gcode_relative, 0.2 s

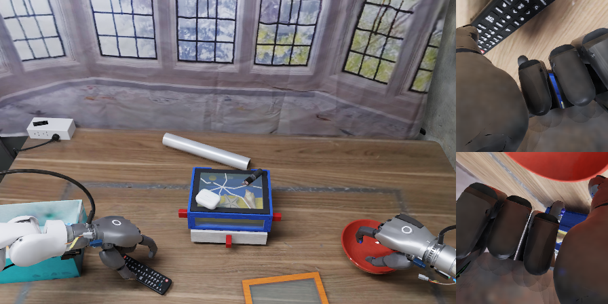R 482 -332 101, 33 25 -91, -84 -35 -41, 34, tips -49 -139 237, -46 -183 236, -17 -140 136, 2 -141 135, 18 -144 125. L 457 224 57, -8 -15 -98, 87 -49 0, 56, tips -66 132 230, -65 198 229, -28 144 137, -6 148 132, 11 152 128. Camera -40 31 918, 72 -2 -69, 0 -100 3

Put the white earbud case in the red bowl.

T1 G91 G1 X10.3 Y27.1 Z7.1 A-1.9 B0.9 C2.6 S39.7
T1 M100 (thumb) -0.6 1.0 0.2
T1 M100 (index) -0.5 -1.3 0.3
T2 G91 G1 X-1.4 Y-1.0 Z-1.7 A-0.1 B0.1 C-0.1 S57.5
